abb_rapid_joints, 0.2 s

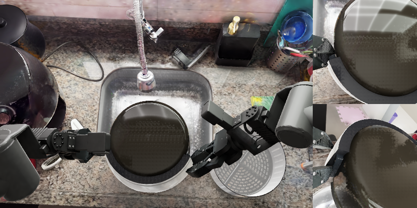R joints 67 -129 -54 -122 -100 39 26, 268 -40 116, -34 60 -73, 82 -19 -54, 34. L joints 69 91 61 -147 33 45 -44, 305 206 114, 12 -42 -90, -99 -3 -12, 0. Camera 153 54 999, 31 2 -95, 5 -100 0
T_ROB_R: MoveAbsJ [67.2,-129.2,-54.3,-121.8,-99.6,39.0,26.5], vmax, fine, tool0;
T_ROB_R: g_MoveTo 34.3;
T_ROB_L: MoveAbsJ [68.7,90.5,60.6,-147.4,32.8,45.3,-43.5], vmax, fine, tool0;
T_ROB_L: g_MoveTo 0.0;

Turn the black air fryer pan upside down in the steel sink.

T_ROB_R: MoveAbsJ [66.7,-134.1,-55.9,-116.1,-100.0,39.9,30.5], vmax, fine, tool0;
T_ROB_R: g_MoveTo 27.4;
T_ROB_L: MoveAbsJ [68.7,94.8,60.8,-145.6,36.0,44.0,-42.6], vmax, fine, tool0;
